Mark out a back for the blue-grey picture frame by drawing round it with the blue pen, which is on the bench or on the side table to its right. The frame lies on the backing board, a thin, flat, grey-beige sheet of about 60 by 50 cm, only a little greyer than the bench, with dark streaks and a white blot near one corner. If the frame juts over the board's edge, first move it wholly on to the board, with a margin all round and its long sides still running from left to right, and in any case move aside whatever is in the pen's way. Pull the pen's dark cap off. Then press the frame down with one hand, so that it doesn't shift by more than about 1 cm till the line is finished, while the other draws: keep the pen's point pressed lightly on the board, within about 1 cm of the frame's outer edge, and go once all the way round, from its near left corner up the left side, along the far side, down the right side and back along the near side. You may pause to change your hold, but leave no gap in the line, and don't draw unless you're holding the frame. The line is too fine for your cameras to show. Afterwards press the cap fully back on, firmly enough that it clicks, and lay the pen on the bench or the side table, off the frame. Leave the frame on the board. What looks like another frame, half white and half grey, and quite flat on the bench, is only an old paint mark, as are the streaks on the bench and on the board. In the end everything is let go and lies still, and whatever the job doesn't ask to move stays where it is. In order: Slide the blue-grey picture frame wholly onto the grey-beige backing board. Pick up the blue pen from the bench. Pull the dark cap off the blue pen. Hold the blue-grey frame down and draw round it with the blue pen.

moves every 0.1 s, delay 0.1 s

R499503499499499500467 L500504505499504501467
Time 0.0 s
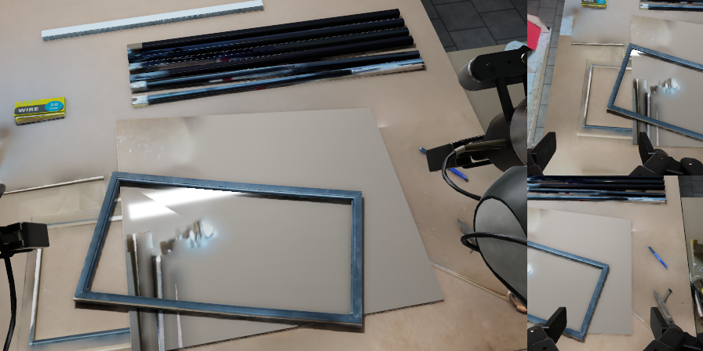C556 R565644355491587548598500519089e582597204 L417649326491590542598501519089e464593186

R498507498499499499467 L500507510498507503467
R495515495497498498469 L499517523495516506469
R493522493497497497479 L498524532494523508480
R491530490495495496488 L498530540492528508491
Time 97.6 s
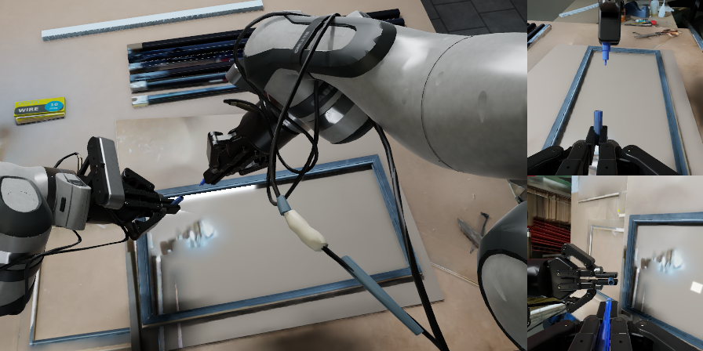C556 R476683373433573485570568521009e557572288 L462702372578557524528503404009e383600261

R492506501 L507490504
R495502497 L504495502
R498500499 L501498501
L501498501
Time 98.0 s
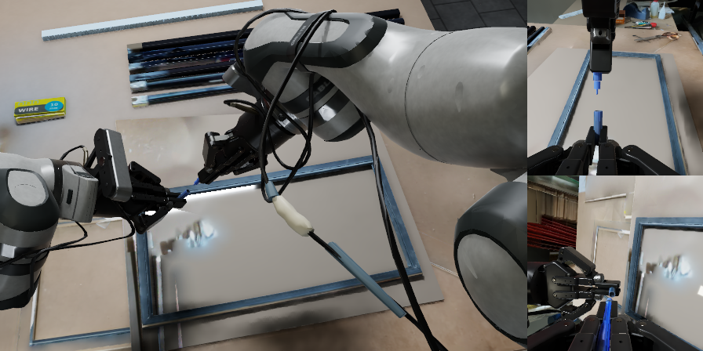C556 R474685374431570484567571522009e555573291 L464699373578558524528503404009e385599261

L501498501
L501498501
L501498501
L500498501
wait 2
R498501499499499499491
R497504498498498499491
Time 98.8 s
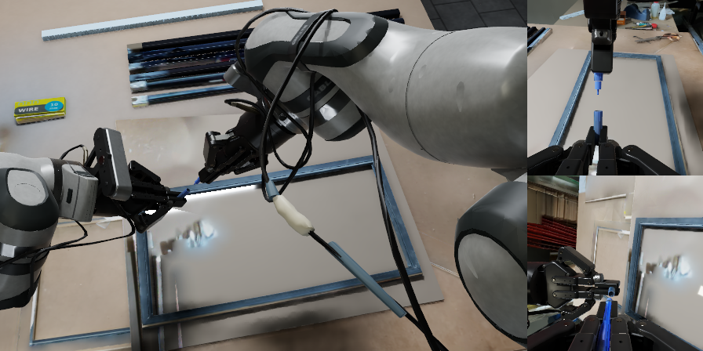C556 R474685374431570484567571522009e555573292 L464699373578558525528503404009e384599261

R495506499
R493508498
R493507498
R493507498
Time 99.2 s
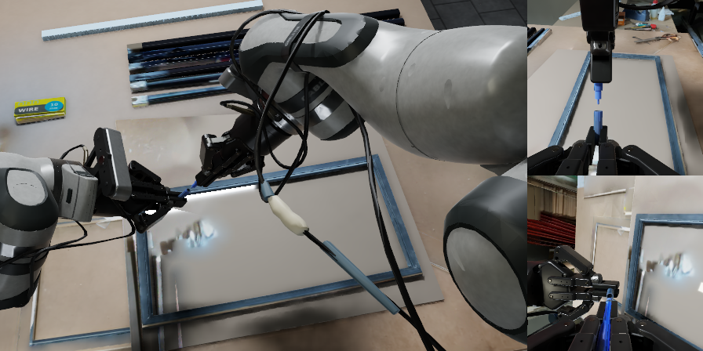C556 R472687374432570481567571522009e554574293 L464699373578558524528503404009e384599261

R493507498
R492507498
R492508498
R492508498
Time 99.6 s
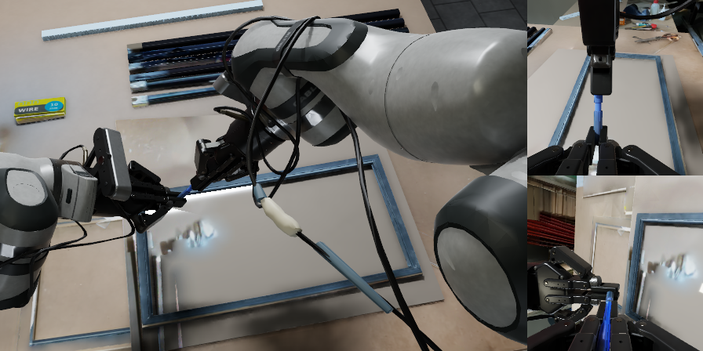C556 R470689373432570481567571522009e553575294 L464699373578558525528503404009e384599261

R492508498
R491509497
R490510497 L502499500
R489511496 L504497500
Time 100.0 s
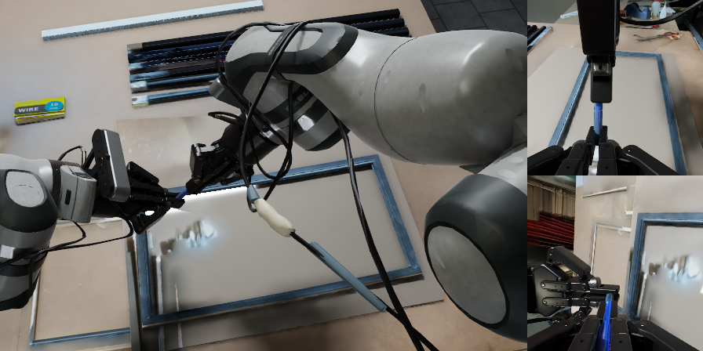C556 R468691373431570482567571522009e551575295 L463700373577558525528503404009e384599261

R492509496 L505496500
R493507497 L507494500
R497503498 L508493501
R501499499 L508493501
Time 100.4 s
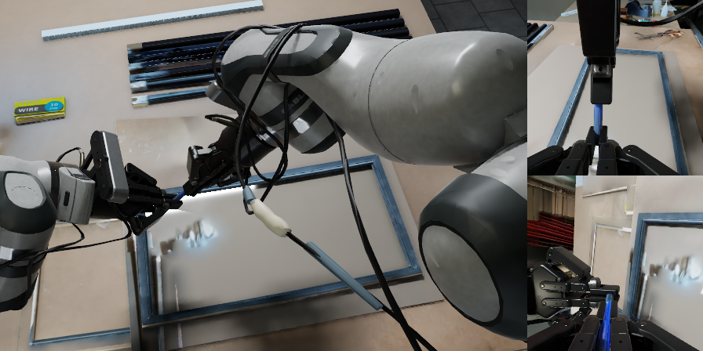C556 R467692373431570482567571522009e551576296 L462701373577559525529504404009e384599261

R504497499 L508494500
R505496499 L507495499
R502498498 L504497498
L502498499
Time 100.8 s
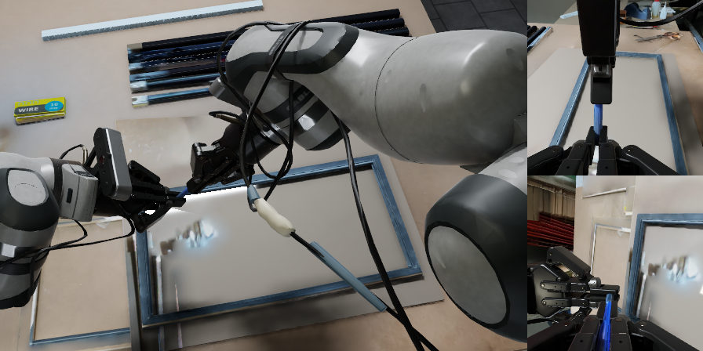C556 R469691373431570482567571522009e551575295 L464699373578558525528503404009e384599261

R499500498
hold
hold
hold
hold
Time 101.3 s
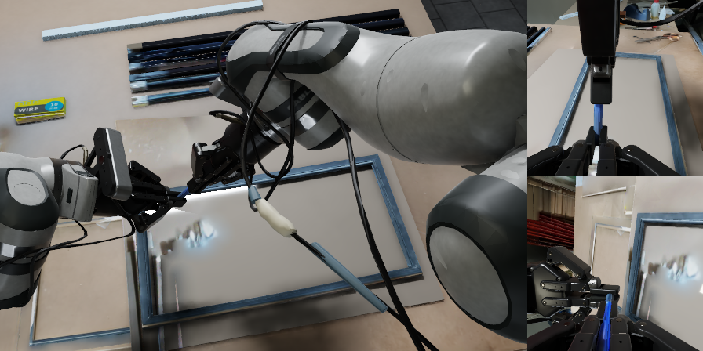C556 R469690373432570481567571522009e552575295 L464699373578558525528503404009e384599261

R499501499500500500536
R499500499500500500536
R499501499500500500535
R499501500500500500526
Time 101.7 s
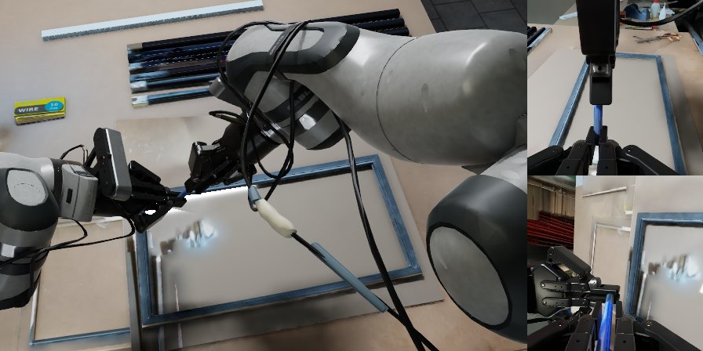C556 R469690373432571481567571522023e552575295 L464699373578558525528503404009e384599261

R499501500500500500517
R499501500500500500509
hold
hold
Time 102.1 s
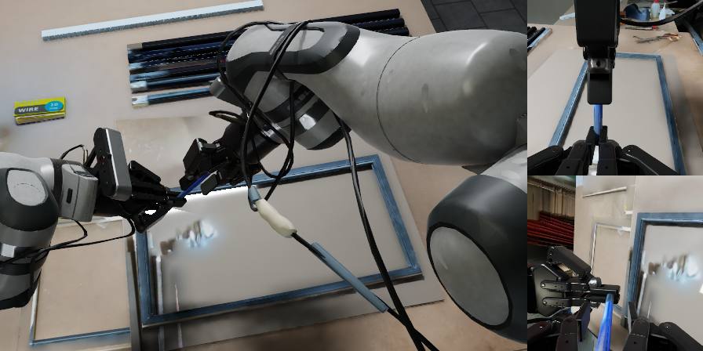C556 R469690373432570481567571522045e552575294 L464699373578558525528503404009e384600260

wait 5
R503497501 L495506498
R506494502 L489512496
R517483505 L472527492
R527475508 L458539489500499502491
R536466510 L445536490494493509491
R538465510 L440526492488488516491
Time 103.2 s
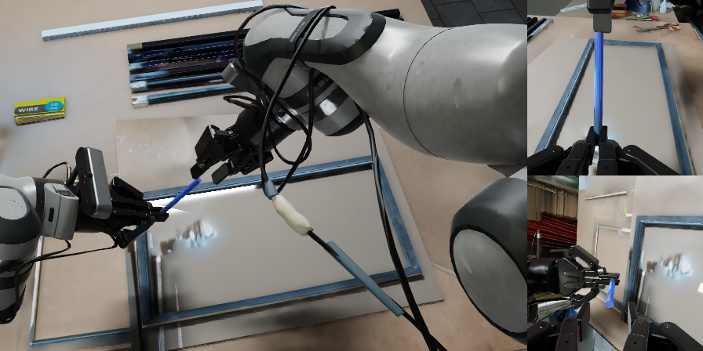C556 R476682375431570481567571522045e556573291 L453709370577559526530502405009e383600260

R540467507 L438516494484486522491
R541469504 L440516493483486522491
R538476499 L437518494485485521491
R535481496 L435518494485485522491
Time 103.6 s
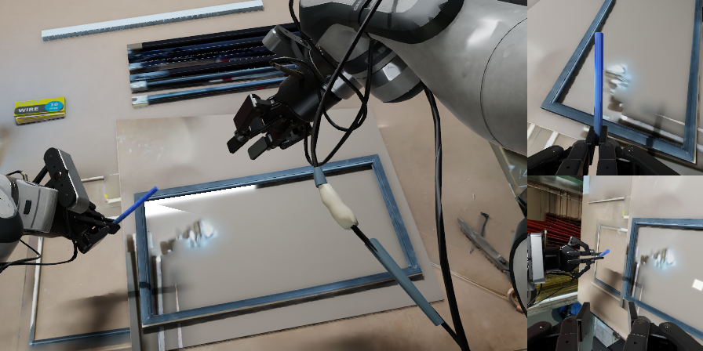C556 R491669377431570481567571522045e564570284 L429716369551582525549495413009e398587263

R528488495 L435516494484485522491
R524490496 L436515495484485522491
R515494498 L442520495486486519491
R510496499 L446526494488488518491
